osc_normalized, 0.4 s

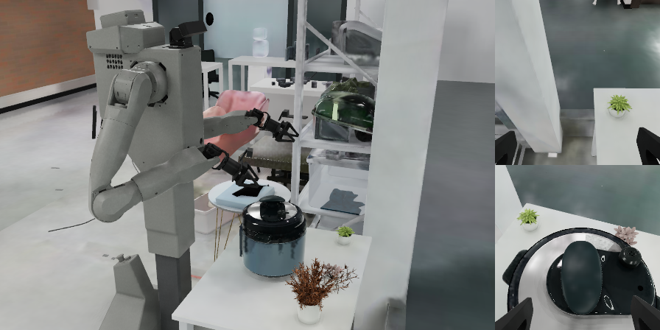R 406 -27 379, 80 26 -54, 30 -95 0, 74. L 447 437 435, 92 1 -39, 1 -100 -2, 89. Camera 936 -1670 1080, -31 89 -34, 95 33 0

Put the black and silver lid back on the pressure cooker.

done
